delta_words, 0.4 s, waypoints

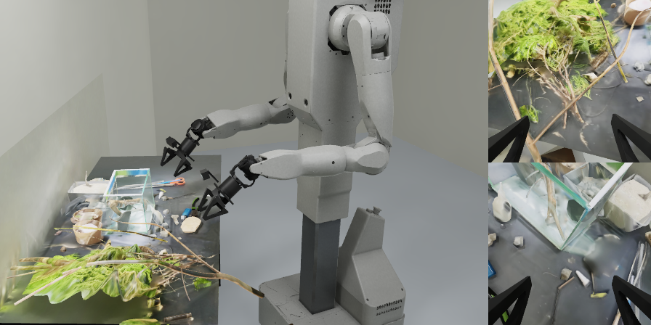R -305 746 1969, -61 70 -37, -67 -22 71, 89. L -129 718 1499, -72 64 -26, -22 15 96, 89. Base. Camera 887, 0 34 94, 100 0 0

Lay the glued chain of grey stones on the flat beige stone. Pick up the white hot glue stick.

R right 26 down 14 away 7 tipaway 6 ccw 15 tipright 1 close 2 L left 18 down 17 away 40 cw 11 tipright 4 close 3 B500500500
